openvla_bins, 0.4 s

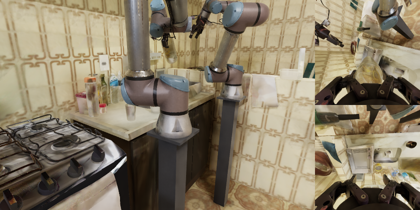R 285 -539 1548, -37 75 55, -64 22 -74, 88. L 70 -423 1291, 23 35 91, -15 94 -32, 84. Camera 546, 0 -96 -28

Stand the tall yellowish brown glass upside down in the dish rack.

128 128 128 128 128 128 255 128 128 128 128 128 128 127
